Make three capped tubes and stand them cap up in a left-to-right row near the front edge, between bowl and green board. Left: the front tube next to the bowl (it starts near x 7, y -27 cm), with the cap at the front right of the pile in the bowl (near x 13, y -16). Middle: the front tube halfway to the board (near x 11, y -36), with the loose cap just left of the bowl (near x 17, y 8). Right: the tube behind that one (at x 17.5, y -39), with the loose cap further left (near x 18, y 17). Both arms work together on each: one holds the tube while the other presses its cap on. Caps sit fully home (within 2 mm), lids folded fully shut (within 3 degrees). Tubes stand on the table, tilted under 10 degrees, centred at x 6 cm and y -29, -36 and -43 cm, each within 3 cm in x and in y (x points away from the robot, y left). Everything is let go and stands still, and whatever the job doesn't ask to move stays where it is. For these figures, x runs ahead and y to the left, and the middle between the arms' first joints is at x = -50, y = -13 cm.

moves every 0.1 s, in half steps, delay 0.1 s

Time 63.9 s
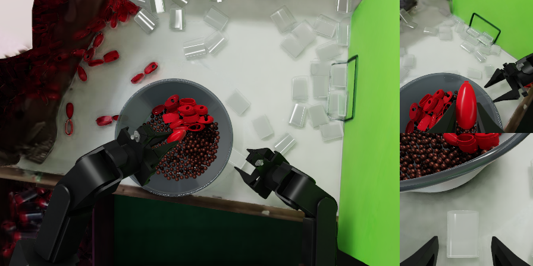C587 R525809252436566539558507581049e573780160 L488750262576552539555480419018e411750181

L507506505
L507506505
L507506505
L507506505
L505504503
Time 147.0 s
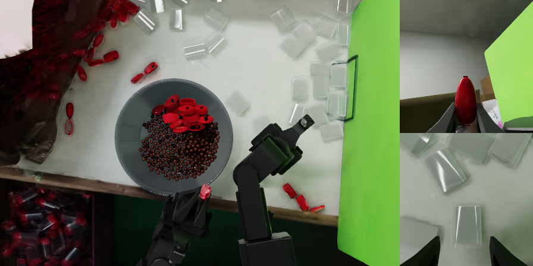C587 R550806262534592521566493426046e546765181 L503749236539431561590516460018e429786152

Re515492506 L503514492479512471500
R513494502500500493500 L504514491481510472500e531522466
R513494502 L506514492481510472500e533520467
R508494503 L505516493479510468500
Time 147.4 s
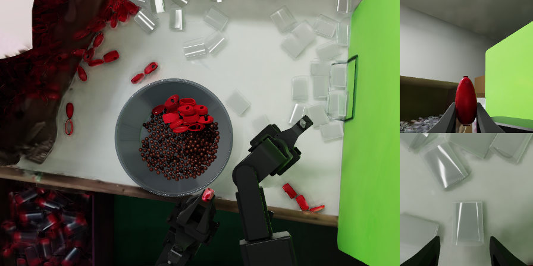C587 R549808261533592520566493425046e547765181 L505753234532434568587491451018e434790147

R507492505 L506514492479512471500
R507492505 L503514492479512471500
R507492505 L500504493490506483500
R505492506 L501504496490504486500
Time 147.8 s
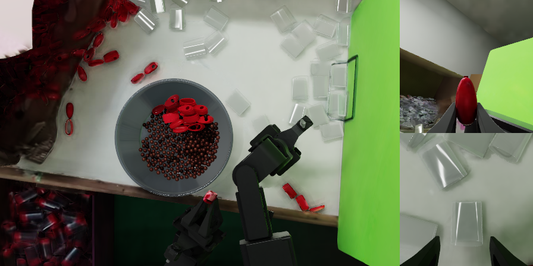C587 R549808261533592520566493425046e547765181 L506757232525439575578467447018e439793141

R505492506 L500504497488506482500
R505492503e515490506 L503506495489506480500e505502493
R503494502e517492507 L503508495487508481500e502502497
R513488506502498494500 L506508495489508485500
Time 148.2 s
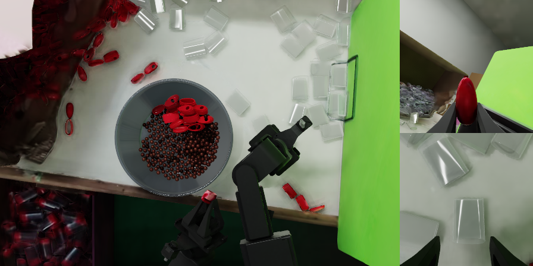C587 R549808261532593520566493425046e548764182 L506760232520443580571452448018e441794139

R505490506 L503506492490508483500
R503490507 L505508493492506487500
R504492505 L502498497497502493500
R504492505 L500494500e495498507
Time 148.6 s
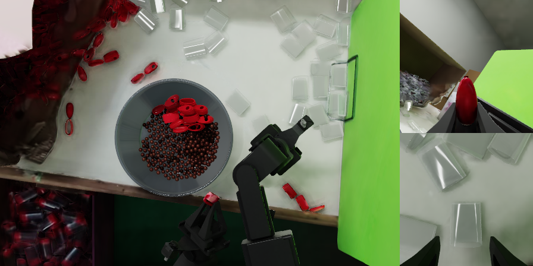C587 R550808261533592520566492425046e549764182 L507762231520447582564444448018e442795137

R502494504 L500492500e495498507
R502494504 L500494500
R502494504 L497492500
R502494504 L496494502
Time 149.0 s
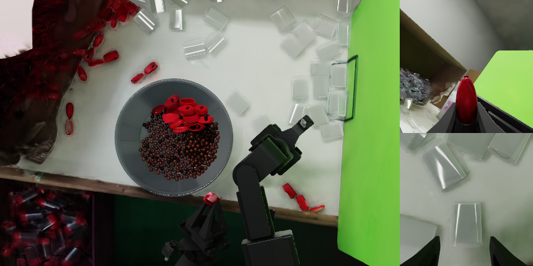C587 R550808261533592520566492425046e549764182 L507762231519448583563442449018e442795137

R502494504 L496494502
R503494502 L496494502
R503496502 L496494502
L496494502
L496494502
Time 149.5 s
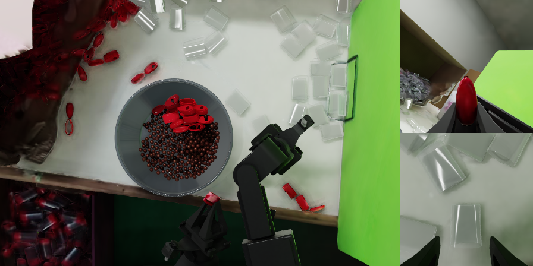C587 R550807262534592520566492425046e549763182 L507762231519448583563442449018e442795137

L496494502
L496494502
L496496502
L497498500
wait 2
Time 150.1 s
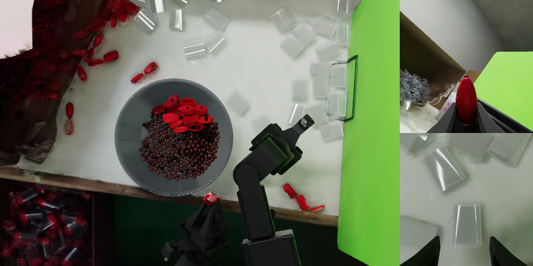C587 R550807262534592520566492425046e549763182 L507761231519447583563442448018e442795138

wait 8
R504504501
R509508501
R513510502
R513512499
R508516499
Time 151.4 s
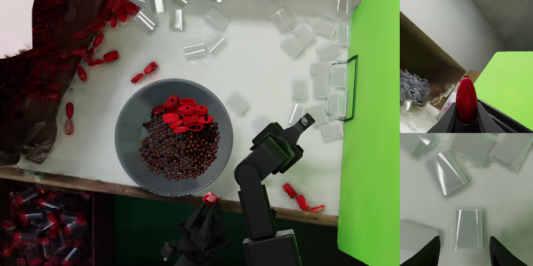C587 R551807263534591522567493426046e550763182 L507761231519447583563442448018e442795138

R504520498499500502500
R501518496
R498520496497500500505
R497526493496500502505
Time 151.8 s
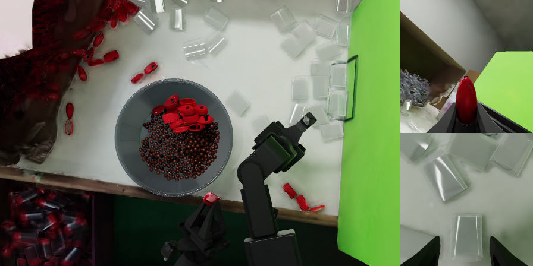C587 R553809264535591523567493426047e550763183 L507761231519447583563442448018e442795138

R497522493e505496503
R495518497e505496503
R507512500
R507512497
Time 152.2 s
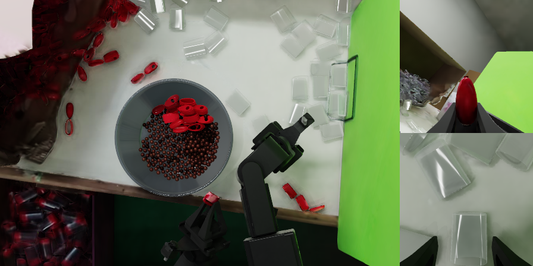C587 R552812264533592522568493427050e550762183 L507761231519447583563442448018e442795138

R503516495
R501518496
R499522494
R496522495
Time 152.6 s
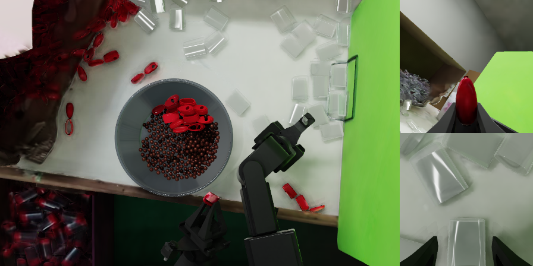C587 R553814264535591522567492427050e550762183 L507761231519447583563442448018e442795138

R495516494
R492516494
R490518498
R487522494
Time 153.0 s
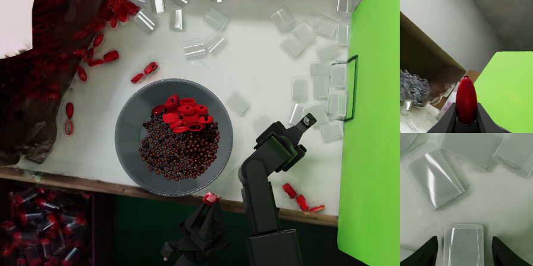C587 R554816264535591522567492426050e550762183 L507761231519447583563442448018e442795138

R487522494
R487516494
R489514492
R490514490
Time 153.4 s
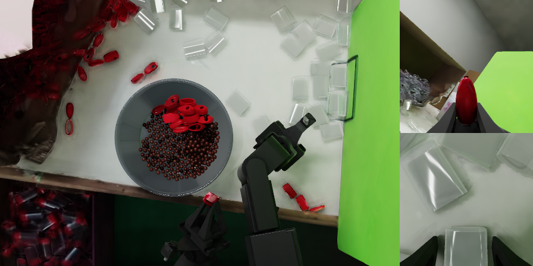C587 R554818264535591522567492426050e549761184 L507761231519447583563442448018e442795138

R490514490
R490514490
R490514490
R490514490
R490514490
R500500500500500500500
R500500500
hold
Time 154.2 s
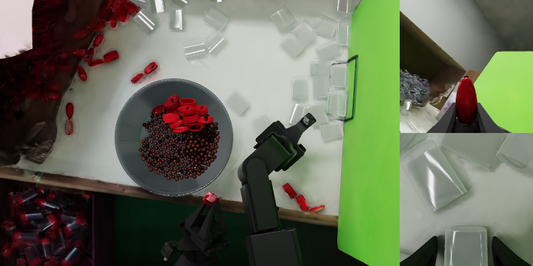C587 R554818264535591522567493426050e549761184 L507761231519447583563442448018e442795138

hold
R498500499500500500481 L497502500500498503500
R498500499500500500481 L494504501
R500500500500500500492 L496502502
R500500500500500500495
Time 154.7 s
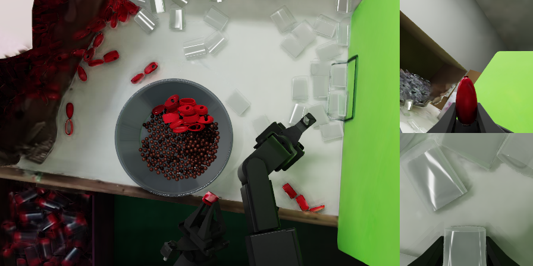C587 R554818264534591522567493426037e549761184 L506762231519447583564442449018e441795138

R500502500500500500495
R500502497500500500495 Le491496509
R503484495500500500505 Le489496512
R508462496
R508440506510496500500
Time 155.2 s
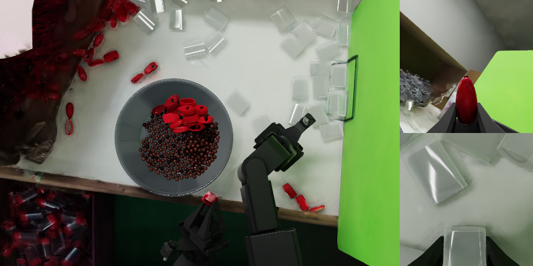C587 R553816263532592520567493426037e550762183 L506762231519447583564443449018e440794139

R510428510517494504500
R502420514523492509500
R494420513528488512500
R493436510523490509500
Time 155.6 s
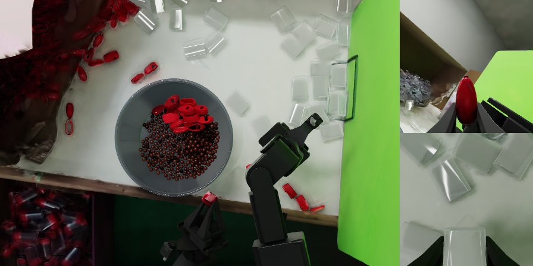C587 R552803265525592530570504429037e555765180 L506762231519447583564443449018e440794139

R493436507522492511500e534508487 Le489494512
R487432505523490516500e534506490 Le488494514
R498432506523490509500 L502498497
R482438502521490512500
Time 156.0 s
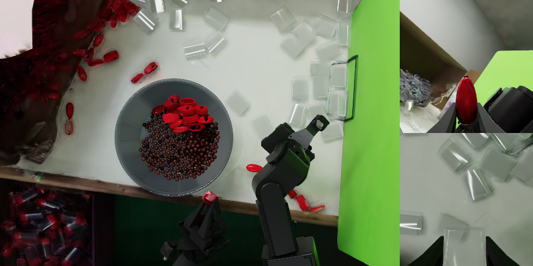C587 R550791267514588545573521435037e560767178 L506762231519447583564443449018e438793141

R468440497521490515500
R469442495520490517500
R467440494521490515500
R463438493523490516500
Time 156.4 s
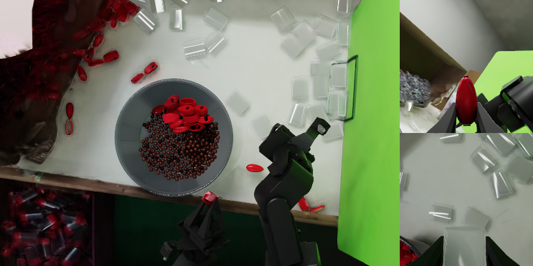C587 R544779267502583556575536445037e561769176 L506762231519447583564443448018e438793141

R457442492523490516500
R454442489521490515500e495508494 Le491496509
R449444486520490517500e496506495 Le490494510
R452440485521490512500
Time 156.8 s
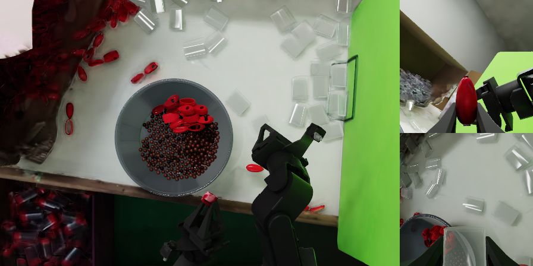C587 R536768266488573567573552456037e559771175 L506762231519447583564442449018e438793141

R446446479521488512500 L499492504
R437448478521486515500 L500494503
R449458479517490514500 L500494503
R458460476517492514500 L500496503
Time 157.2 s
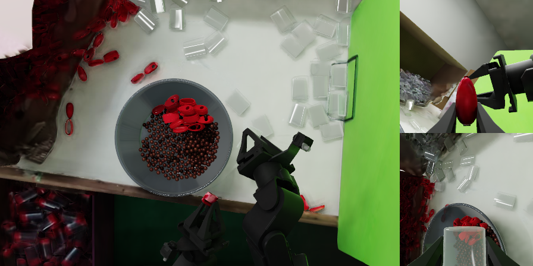C587 R525757264477562575571564470037e556773174 L506762231519447583564443449018e437793142

R453458469518490515500e487516484 L500496503
R466476476514494512500e498512489
R472482473513494506500 L504494505
R467488467513492506500 L506492509
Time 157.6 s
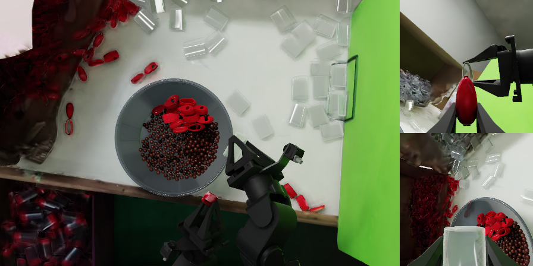C587 R518750260468551580566573480037e552775172 L506762231519447583564443449018e437793142

R467492467510492507500 L508490510
R467496470505494506500 L506496509
R478494475507496505500 L505500506e500494514
R478500475505496503500e511510488 L505500506e500494514
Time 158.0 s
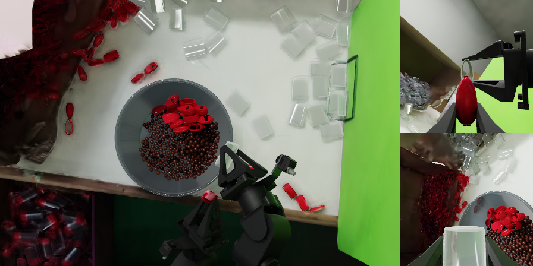C587 R514749256463545581563576487037e550778169 L506760232518446582564443449018e437792144

R480504476503496502500e517506490 L509498504
R489500480505496496500 L500504507
R495504482504498501500 L500506507
R492506484 L500506507
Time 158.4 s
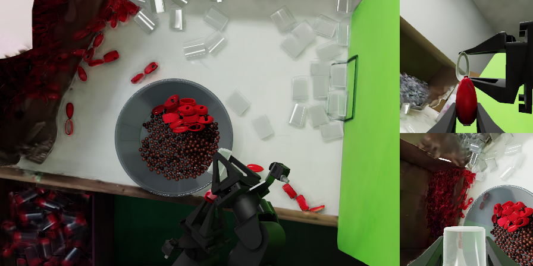C587 R510748253461542582562578490037e551779167 L507759233519446582563443448018e437791145

R494506488e515502496 L502504511
R496500492e520496502 L502504514
R501498496 L502504511
R502496497 L501508508
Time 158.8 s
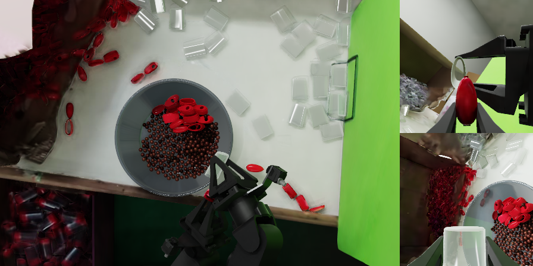C587 R509750252460542582561578490037e552780166 L507758233519445582563443447018e437791146

R498496496 L503510507
R498494496 L503510507
R498496496 L503510507
R498496496 L503510507
R498496496 L503510507
R498496496 L502506504
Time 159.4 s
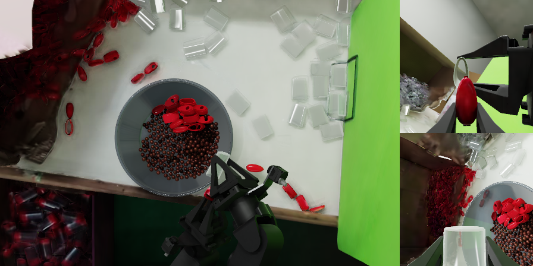C587 R509750252460542582561578490037e553780166 L507759234519446582564443448018e437791146

R498496496
R500496497
hold
hold
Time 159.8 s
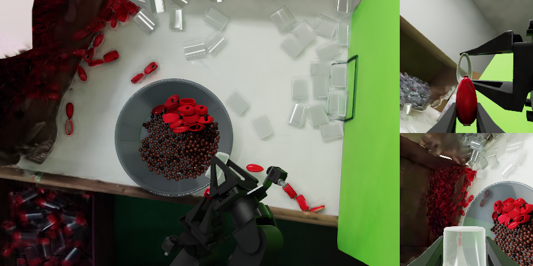C587 R509749251460541582562578491037e553780166 L507759234519446582564443448018e437791146

hold
hold
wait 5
L498494503500500503490
L497490505501500506490
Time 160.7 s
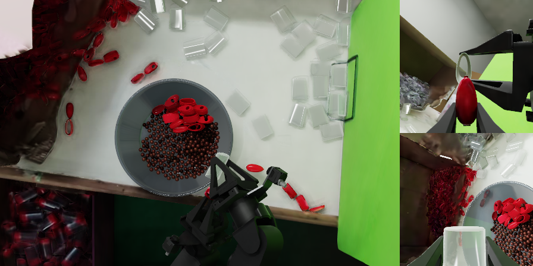C587 R509749251460541582562578491037e553780166 L507759234519447582564443448018e437791147

L490482510501498506490
L482480515503496507490
L482476512504496505490
L483474510505496506490
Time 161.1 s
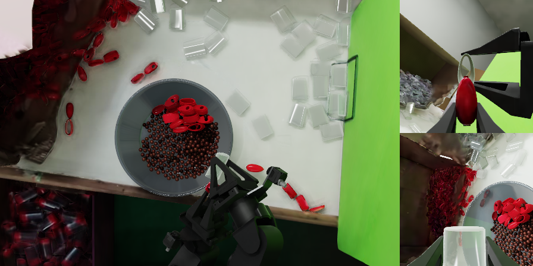C587 R509749251460541582562578491037e553780166 L508758237520449584567445450018e437790149

L483480503505496503490
L486488500
L488492496
L488494496
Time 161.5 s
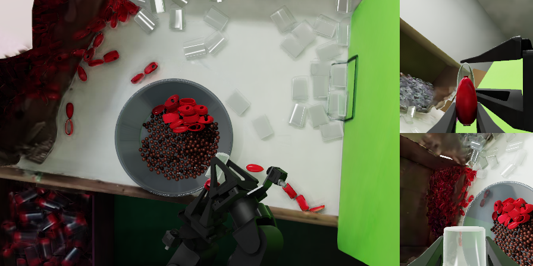C587 R509749251460541582562578491037e553780166 L507756238520448583568446450018e437789150

L488494496
L488494496
L488492496
L488494496
L490498498
L490500498
L490500498
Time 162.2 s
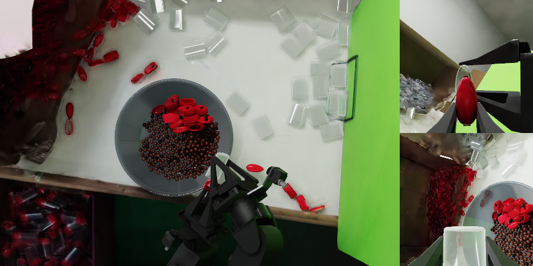C587 R509749251460541582562578491037e553780166 L507755238520448583568446450018e437789150

L490500498
L490500498
L490498498
L491500499
L496500499
hold
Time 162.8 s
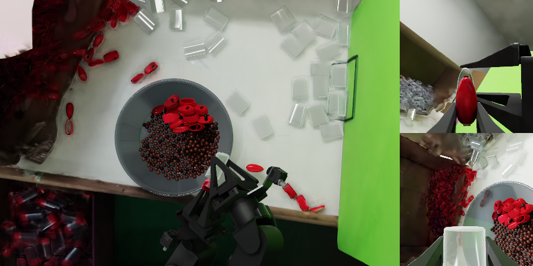C587 R509749251460541582562578491037e553780166 L506755238520447583568447450018e436789150

hold
L496498502
L497494505499500502490
L501492506
L503490507
L504488508
L506490509
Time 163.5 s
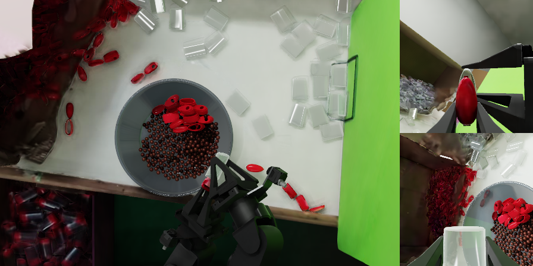C587 R509749251460541582562578491037e553780166 L506754239520448583569447450018e436789150

L507494507
L506494509
L506496509
L506494509
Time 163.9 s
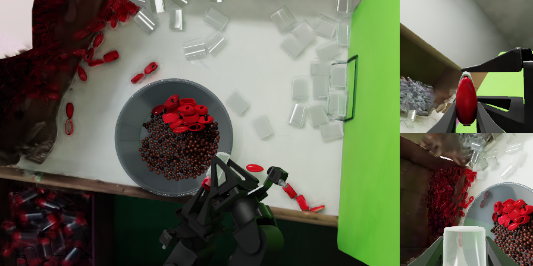C587 R509749251460541582562578491037e553780166 L506753239520448583569448450018e436788151

L506496509
L507496507
L507496507
L507496507
L507496507
L507496507
L507496507
L508502503
L506502502
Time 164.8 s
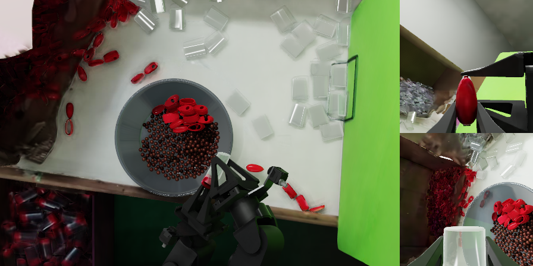C587 R510749251460541582562578491037e554779166 L506753240520448583569448450018e437788152

L506502502
L507502500
L506502502
L506502499
L504502501
L504502501
L506502499
L504504501
L504502501
L504502501
L504502501
L504502501
L504502501
L506502502502498497490
L506498502507496493490
L507498505507494493490
L507498505509494494490
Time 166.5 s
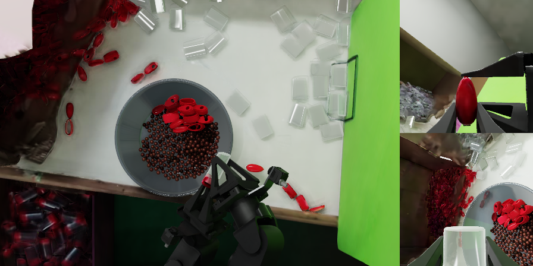C587 R510749251460541582562578491037e554779166 L506753241516444582569447450018e439788152

L507498505509492491490
L507498505507492490490
L509498504510494497490e513490519
L512500504512494504490e503486527
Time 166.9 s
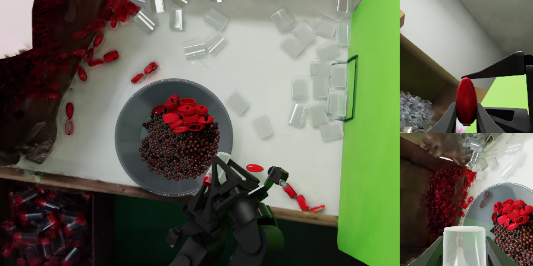C587 R510749251460541582562578491037e554779166 L506752241507439579568445451018e443788153

L504496508509496501490
L501496508503498495490
L501498508
L505500506
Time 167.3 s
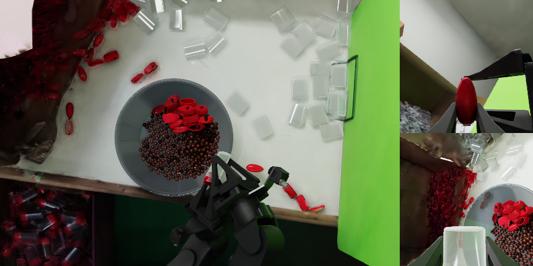C587 R510748252461541582562578491037e554779167 L507752242503434575569447451018e445786156

R497504498 L505500503
R497504498 L505500503e496492512
R497504498 L503504500498502503490e488494511
R497502498 L495504497498502506490
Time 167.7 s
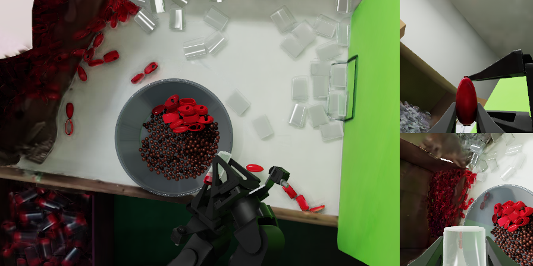C587 R510748252461541583562578491037e554779167 L507752242502435576568445451018e445786157

R495504497 L493504495498502506490
R493502495 L493504495
R493504495 L495504497
R493502495 L495506497
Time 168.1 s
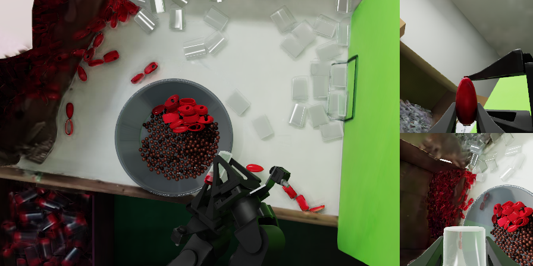C587 R510749252461541583562578491037e554779167 L507752242503436576569446452018e444785157

R495502497 L495504497
R495502497 L495504497
R495502497 L493504495
R495502497 L495504497
R495502497 L495506497
R498504496 L497506498502500501490
R498506496500496497500 L497506498506498499490
R498506496 L497506500
R504504498 L499508502
R502504497 L500506497497502505490
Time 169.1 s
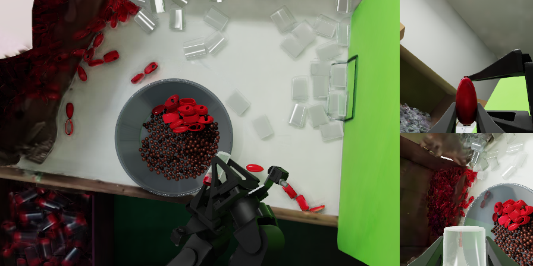C587 R510749251460541582562578491037e554779167 L507752242502434575569447451018e444785157

R501504498 L497506493494504505490
R500504497 L493506493495502504490
R497504498e510498502 L492506494e482498502
R498504496498498499520e510498502 L492504494e483496503
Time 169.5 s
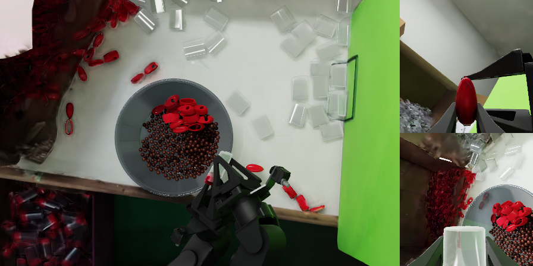C587 R510749252460541582562578491037e554779167 L507752242503436577569446452018e444785157

R500500497501500498520 L495504494
R503498500503502500512 L493500495
R504496501 L491500496
R504498501 L491500496
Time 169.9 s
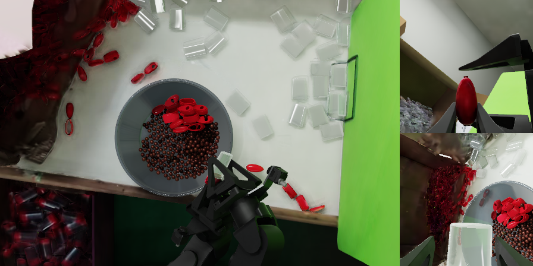C587 R509750251459542581562578491056e555779167 L508753242504437577569446452018e443785157

R504498501 L492498497
R510494492 L495498497
R515492486 L500498497
R519488479
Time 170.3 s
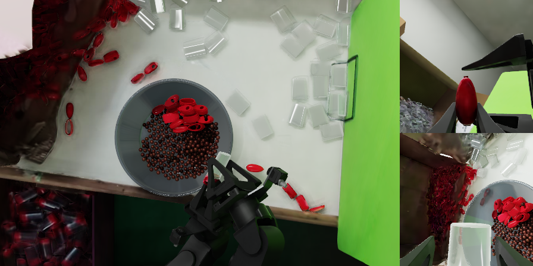C587 R509749250459541581562578492056e555779167 L507753241505436577569447452018e442785157

R524490476
R528490474e536496498
R526490474e534494500
R523492477517498493500 L500500503503512510490e465484519
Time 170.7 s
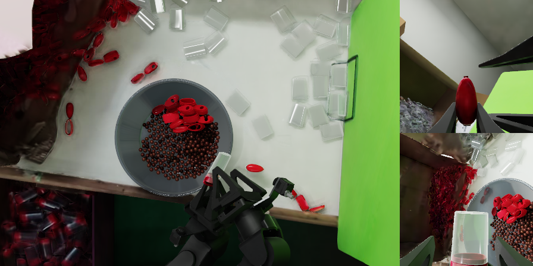C587 R512746245459541581562578491056e558780165 L507753241505436577569447452018e441785158

R524494480531496490500 L501504508505524521490e439474528
R526520477529496491500 L492506514505526531490
R532522486530496489500 L490514518500522527490
R529522491526496487500 L497510515502522526490
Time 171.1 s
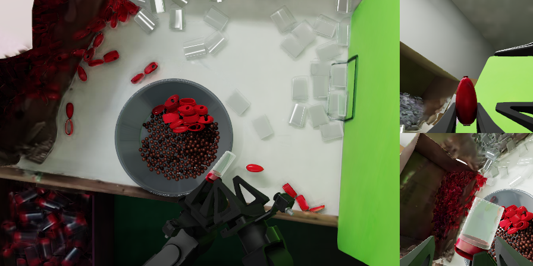C587 R512745241456526586567573512056e563784157 L507755243526438574567457440018e432780162

R531526495524498487500 L502510514500522527490
R525528496522496486500 L498512516498518528490
R526536498522498483500 L492518519498516528490
R525540503520498482500 L495518518498518528490
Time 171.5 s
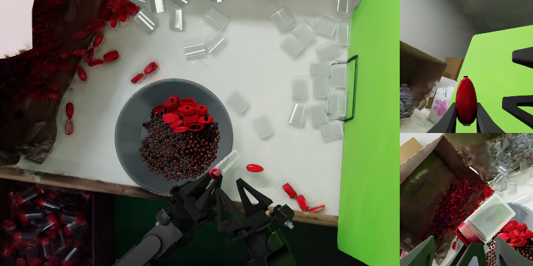C587 R514747239452511587572562532056e570788148 L509755245549445567562469428018e422774167

R522544503515498482500 L494518523498516528490
R521540508514498480500 L493516524498514528490
R517540507513496478500 L493518524495512528490
R518540510514498476500 L494518523494510530490
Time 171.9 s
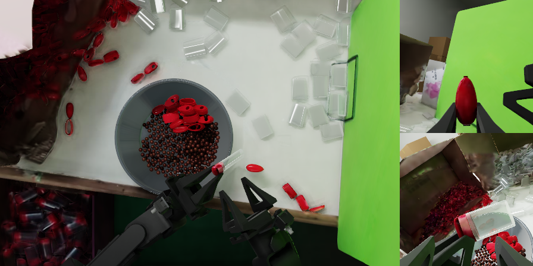C587 R515751239449503586576548543056e578787143 L510757247568457559556479420018e416766172

R519542511512500476500 L492516521494510530490
R516540512510498475500 L492516521495510528490
R518534513511498474500 L493514524495510528490e488472516
R520530517511500474500e525486503 L493516527494508530490e493472517
